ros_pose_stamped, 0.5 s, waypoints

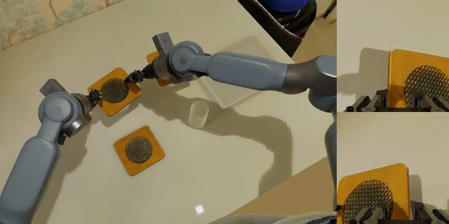R 641 21 141, 44 50 -74, 28 -86 -42, 31. L 607 143 141, 48 -25 -84, 28 -86 42, 32. Camera 131 82 971, 38 -15 -91, -38 -93 0
right_pose: {position: {x: 0.6414, y: 0.0207, z: 0.1408}, orientation: {x: -0.931, y: -0.080, z: -0.257, w: 0.248}}
right_gripper: {position: 0.0314}
left_pose: {position: {x: 0.6065, y: 0.1430, z: 0.1414}, orientation: {x: 0.940, y: 0.193, z: 0.217, w: 0.178}}
left_gripper: {position: 0.0321}

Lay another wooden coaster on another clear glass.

right_pose: {position: {x: 0.6445, y: 0.0039, z: 0.1402}, orientation: {x: -0.931, y: -0.080, z: -0.256, w: 0.249}}
right_gripper: {position: 0.0299}
left_pose: {position: {x: 0.5979, y: 0.1559, z: 0.1422}, orientation: {x: 0.941, y: 0.189, z: 0.215, w: 0.181}}
left_gripper: {position: 0.0302}
